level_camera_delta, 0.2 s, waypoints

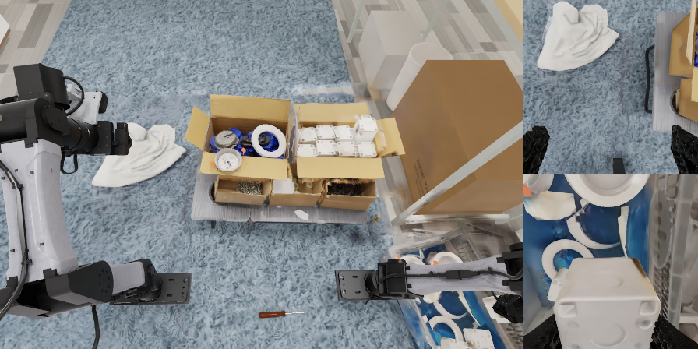R 698 861 41, -1 100 -1, 99 1 15, 54. L -339 540 363, -2 88 47, 100 0 4, 94. Camera 845, 2 88 47, 100 -2 0

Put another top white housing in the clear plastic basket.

R503547501500500499487 L500500500
